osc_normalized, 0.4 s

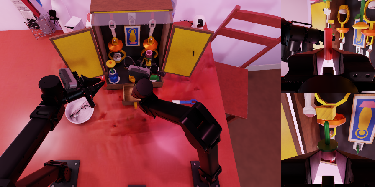R 465 -51 254, 96 -23 18, 23 97 2, 27. L 333 136 248, 53 -83 -18, 84 54 -1, 15. Camera -5 -4 861, 43 -2 -90, 0 -100 2

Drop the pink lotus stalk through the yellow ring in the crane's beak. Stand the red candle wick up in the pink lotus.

[-0.003, -0.003, -0.052, -0.004, -0.007, -0.002, 1.00, -0.001, 0.000, -0.016, 0.005, 0.019, -0.002, 1.00]
